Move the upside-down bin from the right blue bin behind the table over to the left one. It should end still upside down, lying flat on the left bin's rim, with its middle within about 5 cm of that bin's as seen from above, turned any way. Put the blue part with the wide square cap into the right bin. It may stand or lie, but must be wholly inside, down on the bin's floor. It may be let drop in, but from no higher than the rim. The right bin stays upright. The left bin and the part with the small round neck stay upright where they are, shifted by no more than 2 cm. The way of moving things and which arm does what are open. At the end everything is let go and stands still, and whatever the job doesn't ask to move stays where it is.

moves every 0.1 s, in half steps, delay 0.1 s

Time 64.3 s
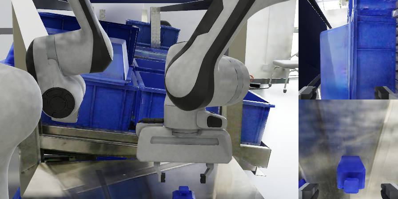C514 R516587418497598481600502495076e582452379 L444543494491502600485599497077e432446377

R504546492
R504538494
R504534494
R504532494
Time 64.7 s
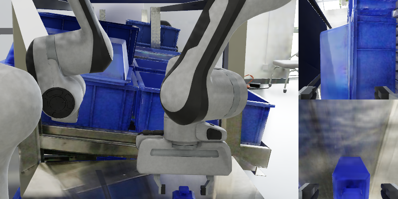C514 R516594417498598481600501494076e574453382 L444543494491502600485599497077e432446377

R504528494
R504528496
R504528496
R504524496
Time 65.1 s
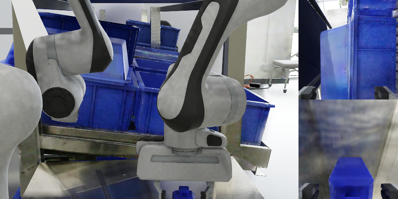C514 R516596416498598481600501494076e571453383 L444543494491502600485599497077e432446377

R502518498
R502514500
R502508500502500498460
R500508500502500498460
